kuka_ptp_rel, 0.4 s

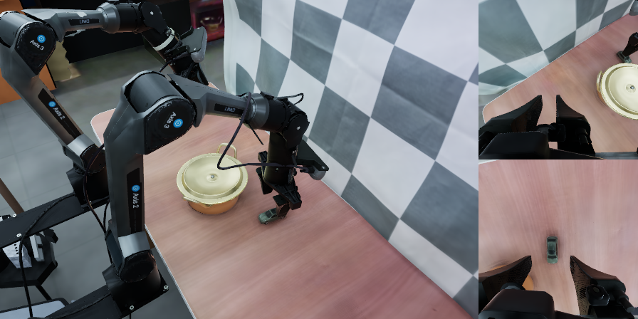R joints -3 103 -68 0 62 10, 324 -156 63, -2 0 -100, -18 -98 0, 67. L joints 17 78 -60 -25 53 63, 327 184 184, 49 -21 -84, -53 -84 -10, 26. Camera -15 -541 645, 40 63 -67, 85 -53 0

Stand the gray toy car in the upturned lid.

R: PTP_REL {A1 0.06, A2 0.11, A3 0.04, A4 -0.02, A5 -0.03, A6 -0.21}
R: GRIP(67.6)
L: PTP_REL {A1 -0.07, A2 0.06, A3 0.19, A4 -0.04, A5 -0.28, A6 0.05}
L: GRIP(27.5)
